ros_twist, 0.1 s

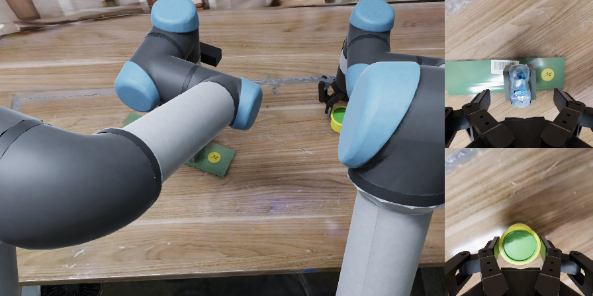R 631 -252 40, 0 0 -100, -45 -89 0, 52. L 584 94 105, 0 -2 -100, -48 -87 1, 85. Camera -104 66 1009, 56 -4 -82, -7 -100 0

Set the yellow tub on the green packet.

right_twist: {linear: {x: -0.007, y: 0.031, z: 0.160}, angular: {x: 0.04, y: -0.01, z: 0.00}}
right_gripper: {position: 0.013}
left_twist: {linear: {x: 0.025, y: -0.043, z: 0.046}, angular: {x: -0.58, y: -0.20, z: -0.80}}
left_gripper: {position: 0.085}
